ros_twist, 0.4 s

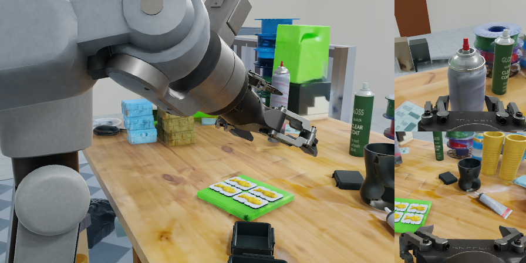R 302 -450 231, 74 32 -59, 40 -92 -1, 103. L 728 166 182, 85 -30 -43, -35 -93 -6, 58. Camera -40 -910 413, 39 88 -27, 91 -41 -1

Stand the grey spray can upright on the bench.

right_twist: {linear: {x: 0.000, y: 0.000, z: 0.000}, angular: {x: 0.00, y: 0.00, z: 0.00}}
right_gripper: {position: 0.103}
left_twist: {linear: {x: 0.000, y: 0.002, z: 0.000}, angular: {x: 0.00, y: 0.00, z: 0.00}}
left_gripper: {position: 0.017}
